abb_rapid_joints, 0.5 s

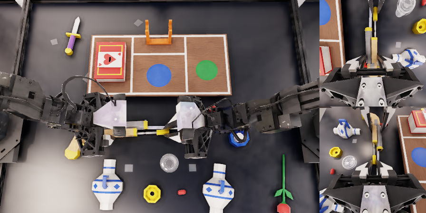R joints 1 18 45 -2 -21 1, -10 -19 19, -4 75 -67, 100 4 -1, 13. L joints -2 4 49 5 18 -9, -3 131 18, 1 -33 -94, -100 -5 0, 39. Camera -131 -2 693, 27 1 -96, 0 -100 -1
T_ROB_R: MoveAbsJ [0.8,18.1,44.9,-2.1,-20.9,0.9], vmax, fine, tool0;
T_ROB_R: g_MoveTo 12.7;
T_ROB_L: MoveAbsJ [-2.3,3.9,49.0,5.0,17.6,-9.4], vmax, fine, tool0;
T_ROB_L: g_MoveTo 39.0;

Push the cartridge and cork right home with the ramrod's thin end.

T_ROB_R: MoveAbsJ [1.2,19.3,41.4,-1.3,-19.8,0.6], vmax, fine, tool0;
T_ROB_R: g_MoveTo 0.0;
T_ROB_L: g_MoveTo 25.5;
